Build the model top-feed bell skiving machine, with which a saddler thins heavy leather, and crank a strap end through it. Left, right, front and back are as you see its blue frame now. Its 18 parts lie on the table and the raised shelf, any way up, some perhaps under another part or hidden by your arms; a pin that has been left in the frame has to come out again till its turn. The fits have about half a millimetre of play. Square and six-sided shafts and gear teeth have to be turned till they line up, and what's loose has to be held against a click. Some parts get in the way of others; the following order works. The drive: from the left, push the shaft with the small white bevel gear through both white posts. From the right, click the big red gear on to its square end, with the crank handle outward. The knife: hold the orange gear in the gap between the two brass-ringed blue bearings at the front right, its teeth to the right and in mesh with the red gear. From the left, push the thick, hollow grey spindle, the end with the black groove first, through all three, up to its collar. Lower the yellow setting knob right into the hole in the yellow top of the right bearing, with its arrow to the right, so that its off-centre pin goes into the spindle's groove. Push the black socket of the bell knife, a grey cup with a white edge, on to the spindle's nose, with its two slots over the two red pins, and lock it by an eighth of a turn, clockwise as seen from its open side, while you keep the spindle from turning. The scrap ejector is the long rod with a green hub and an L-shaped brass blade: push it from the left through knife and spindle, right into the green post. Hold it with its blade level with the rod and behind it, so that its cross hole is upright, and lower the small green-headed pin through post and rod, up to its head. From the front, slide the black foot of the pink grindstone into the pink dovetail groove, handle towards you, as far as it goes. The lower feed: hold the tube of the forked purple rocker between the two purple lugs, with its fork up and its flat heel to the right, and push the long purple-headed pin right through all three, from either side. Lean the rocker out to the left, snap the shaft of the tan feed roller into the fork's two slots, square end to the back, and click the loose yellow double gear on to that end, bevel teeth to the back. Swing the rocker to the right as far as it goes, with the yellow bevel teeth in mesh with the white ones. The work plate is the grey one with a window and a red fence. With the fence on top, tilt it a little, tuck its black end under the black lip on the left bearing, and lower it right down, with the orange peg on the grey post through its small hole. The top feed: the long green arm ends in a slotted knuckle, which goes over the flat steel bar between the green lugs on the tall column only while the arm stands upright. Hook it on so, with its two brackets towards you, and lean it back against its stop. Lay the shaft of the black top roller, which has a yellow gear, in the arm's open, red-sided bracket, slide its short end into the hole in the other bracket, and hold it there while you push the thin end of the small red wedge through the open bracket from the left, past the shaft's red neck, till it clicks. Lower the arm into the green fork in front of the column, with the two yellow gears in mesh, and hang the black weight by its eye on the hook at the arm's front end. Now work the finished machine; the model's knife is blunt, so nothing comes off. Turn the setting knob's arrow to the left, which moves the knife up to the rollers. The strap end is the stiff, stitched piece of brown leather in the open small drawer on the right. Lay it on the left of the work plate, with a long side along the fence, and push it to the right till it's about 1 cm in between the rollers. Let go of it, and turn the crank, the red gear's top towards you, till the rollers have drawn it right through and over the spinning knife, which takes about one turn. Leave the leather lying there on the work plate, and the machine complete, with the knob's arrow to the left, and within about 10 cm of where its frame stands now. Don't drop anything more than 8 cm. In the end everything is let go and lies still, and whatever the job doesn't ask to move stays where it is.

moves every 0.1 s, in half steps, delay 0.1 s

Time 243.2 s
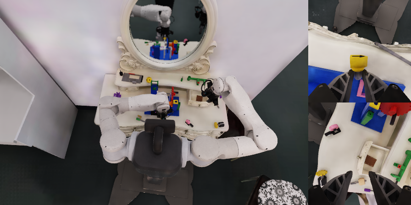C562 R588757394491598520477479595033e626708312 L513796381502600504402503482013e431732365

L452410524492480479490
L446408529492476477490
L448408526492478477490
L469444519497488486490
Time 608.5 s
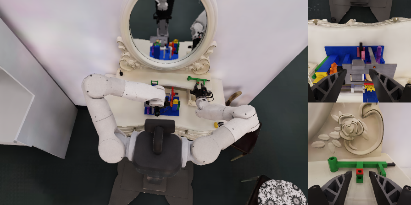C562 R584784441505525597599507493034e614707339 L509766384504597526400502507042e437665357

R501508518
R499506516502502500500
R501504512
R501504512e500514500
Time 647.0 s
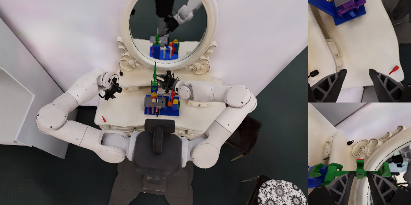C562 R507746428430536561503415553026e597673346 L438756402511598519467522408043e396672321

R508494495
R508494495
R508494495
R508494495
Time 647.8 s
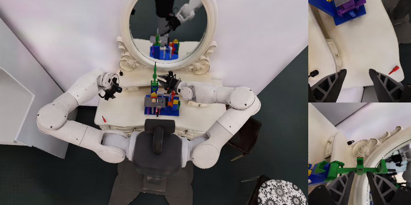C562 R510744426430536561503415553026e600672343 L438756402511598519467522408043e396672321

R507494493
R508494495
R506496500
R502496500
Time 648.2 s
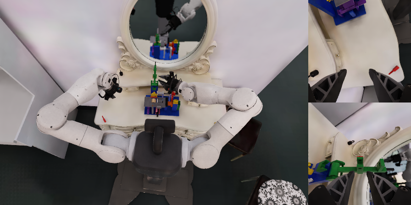C562 R511744425430536561503415553026e601672341 L438756402511598519467522408043e397672321

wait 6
L502494502498500498500e504494504
L507476507493500493500e515480507
L516450519491500485500e529464512
L525426532492500479500e537454515
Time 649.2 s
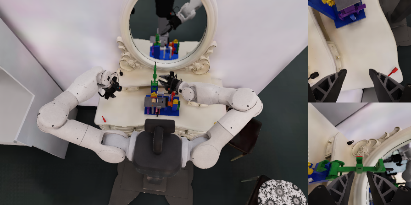C562 R511743425430536561503415553026e601672341 L440753402515598515468520407043e399669322

L531412540498502476500e541456515
L529416540502504480500e537462511
L520442526503502488500e525476508
L507476513e510492505
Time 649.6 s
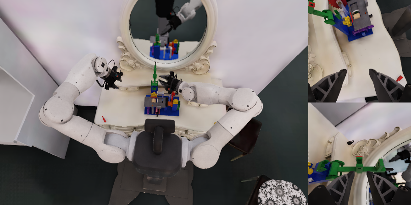C562 R511743425430536561503415553026e601672341 L447736409531594513469523408043e406661324

L500496502
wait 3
L500502500e498502502
L502508504502500496500e496506502
L505516508503498494500e492510503
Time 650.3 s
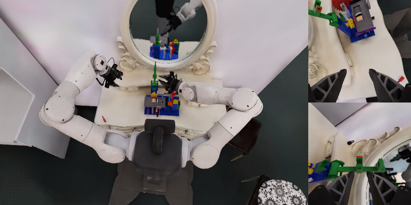C562 R511743425430536561503415553026e601672341 L447735410533593514470525408043e406662325

L505526512503496490500e486516505
L507536513505494488500e482522505
L507542515507492483500e480526504
L511546515506492481500e476532504
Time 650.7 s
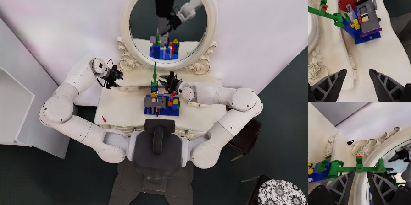C562 R511743425430536561503415553026e601672341 L449741414540589520476532408043e403666325

L511550515508490479500e474538502
L515554517510488477500e472542500
L515558515510486475500e472546500
L517558513510484473500e472550498
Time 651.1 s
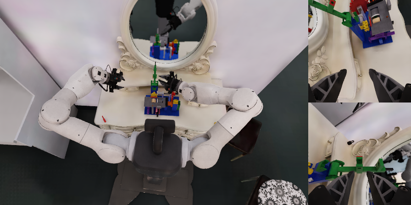C562 R511743425430536561503415553026e601672341 L451751418552579531491542410043e397674325

L517558511510482471500e471554494
L515556509509478469500e471556490
L512554505511476469500e473560486
L510552501511474469500e474562482
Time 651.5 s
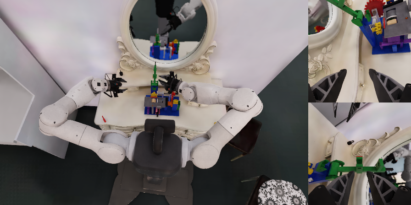C562 R511743425430536561503415553026e601672341 L454762421562563547515549414043e391685323

L508548497509470467500e476564478
L503546494509466467500e480564474
L499542488509464469500e481564469
L493538483509462469500e485564465
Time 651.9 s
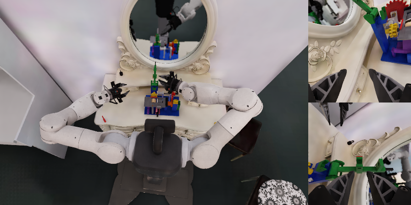C562 R511743425430536561503415553026e601672341 L454770421560544567547549426043e387699318

L486536479507460469500e489564463
L478536474506458469500e493562460
L471532468504456470500e496560456
L469526466506454471500e501556458
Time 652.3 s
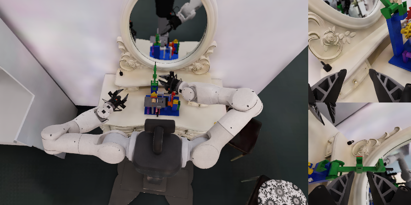C562 R511743425430536561503415553026e601672341 L449777417546530584573541445043e385710310

L460526459504452474500e504560448
L449536446498450476500e507554443
L453530444498452478500e510544449
L453528438498452478500e512542449
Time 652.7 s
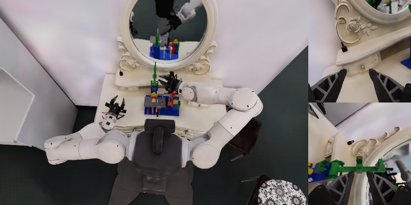C562 R511743425430536561503415553026e601672341 L438783407514521597595525481043e386722299

L452530430496452480500e516538449
L454530428495452482500e516534451
L458528425493454483500e518530452
L462526423493458485500e518524454
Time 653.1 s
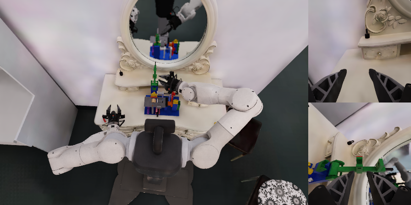C562 R511743425430536561503415553026e601672341 L427789393483525595598512515043e390730289

L464524423493462487500e518520456
L470522426491464489500e519518460
L474518432491468491500e517516466
L481516437493472493500e516512471
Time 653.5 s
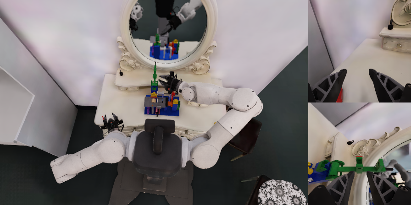C562 R511743425430536561503415553026e601672341 L420793378460532586592506540043e393734281

L483514445494476495500e514510477
L488512457494482495500e510508481
L493506468496486496500e509504485
L496504480498492498500e505504492
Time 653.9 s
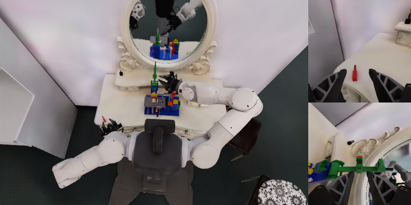C562 R511743425430536561503415553026e601672341 L417796368450537578585505553043e395735277

L500500494e502502498
hold
hold
hold
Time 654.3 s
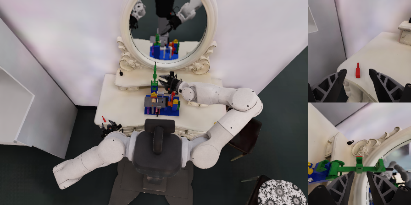C562 R511743425430536561503415553026e601672341 L417796368449537578584505553043e396736276

hold
L500512500500500500489
L500522500500500500489
L500524500500500500493e529524465
L500520500e533522461
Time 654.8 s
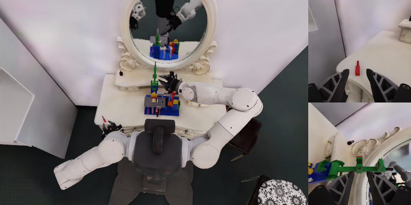C562 R511743425430536561503415553026e601672341 L418799368450537578585504553032e398738275

L496518496
L496512498
L498510500
L500510500e524514478
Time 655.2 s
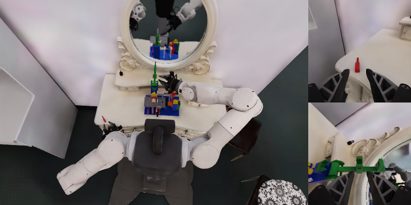C562 R511743425430536561503415553026e601672341 L417802368449537578585504553032e402740270

L500512502e528516474
L496512498
L498506500
L498500500
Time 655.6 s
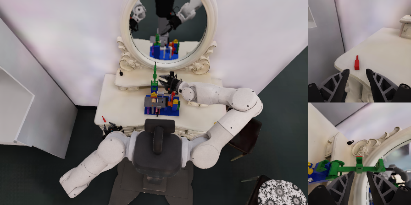C562 R511743425430536561503415553026e601672341 L417803368449537578585504553032e404742268

hold
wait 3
R500460500500500500530
R500420500500500500530
R498434502504500502518
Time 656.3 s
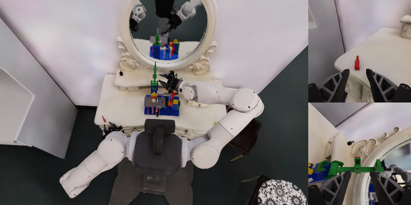C562 R511736424430537561502416554053e601670339 L417803368449537578585504553032e404742268

R498476502
hold
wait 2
R512508503498502496500e502498496
R547528508493504489500e509498489
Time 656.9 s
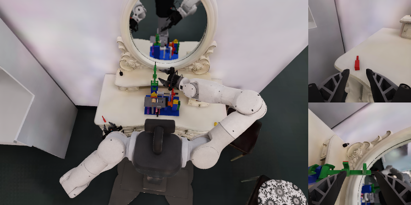C562 R511734425430536561502415553055e603668335 L417803368449537578585504553032e404742268

R593550512488506481500e518500476
R642574512484510473500e527502468
R681594501477512468500e533506459
R713608480471514464500e536508451
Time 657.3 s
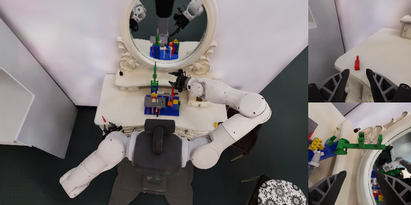C562 R537749425441556559489423563055e607669330 L417803368449537578585504553032e404742268

R735618452463518463500e538512447
R742624418457518463500e538516445
R737622384451516466500e536522445
R723614355447516468500e534524447
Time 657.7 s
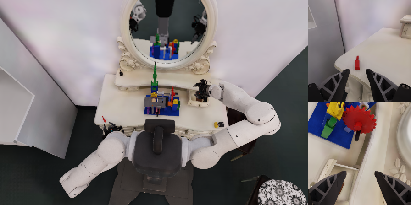C562 R585774409466585541479451584055e614672320 L417803368449537578585504553032e404742268

R694600342450514474500e530526451
R659584340452510480500e525526458
R624568353457508486500e519524468
R587546384467506491500e514518477
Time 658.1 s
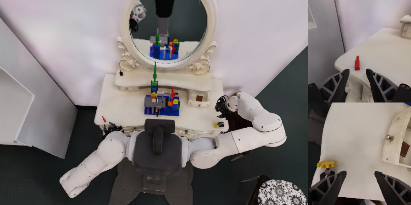C562 R618793377483598510480486597055e619677312 L417803368449537578585504553032e404742268

R548524430481504494500e509510485
R518508474494502497500e503504494
R504500496
hold
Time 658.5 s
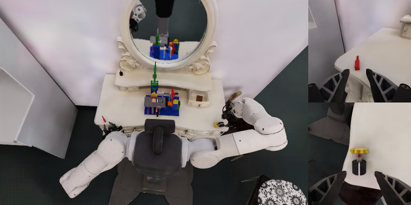C562 R625796368486599503482495598055e621679309 L417803368449537578585504553032e404742268

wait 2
L489510513501498494500
L480516522501496490500
L478512526501496490500
L487506515501496494500
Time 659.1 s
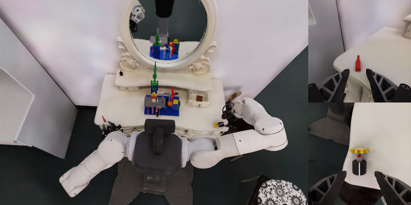C562 R625796368486599503482495598055e621678309 L414806371450540577584499555032e404742269

L489506513
L491508513
L491508515
L495504508
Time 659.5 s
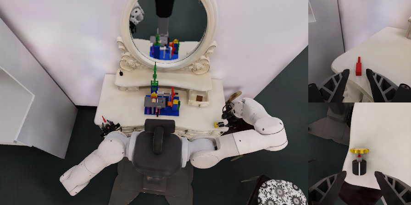C562 R625796368486599503482495598055e621678309 L412807373449540577583498556032e404743270

L497504506
L497504508
L495504510
L495504510
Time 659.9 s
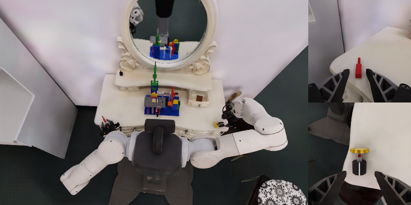C562 R625796368486599503482495598055e621678309 L411808375449540577583498556032e404744271

L495504508
L497504506
L498502504
hold
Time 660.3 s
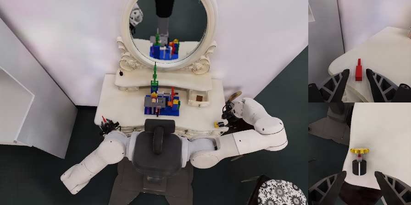C562 R625796368486599503482495598055e621678309 L411808376449540577583498556032e404745272

L502502502500500498468
L502502502500500498468
L500500500500500500482
L500500500500500500490
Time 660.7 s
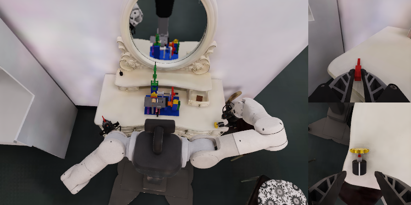C562 R625796368486599503482495598055e621679309 L411809376450540577583498556011e404745272

L500500500500500500490
L500500500500500500490
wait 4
R498512500
R498520500
R496524502
R498522504502502498500
